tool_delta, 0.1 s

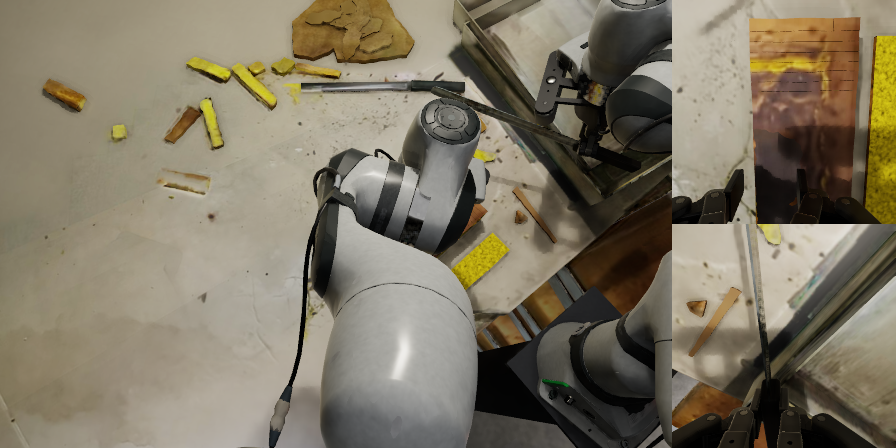R 444 805 405, 25 96 -9, 35 0 94, 17. L 127 856 283, -1 100 -1, 65 0 -76, 48. Camera 943, 0 95 31, 100 0 0

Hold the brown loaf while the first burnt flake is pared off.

R500499501501497504483 L499502498500500501499
